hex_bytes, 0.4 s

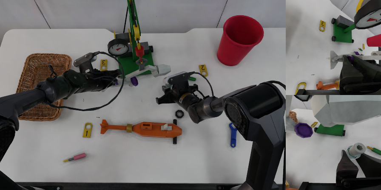R 88 794 408, -37 62 69, 91 10 40, 29. L -127 715 398, 38 79 49, 86 -50 14, 17. Camera 853, -1 90 43, 100 2 0

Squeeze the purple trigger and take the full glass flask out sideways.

74484C8857D57DF76AFFF800800800800800800FFF
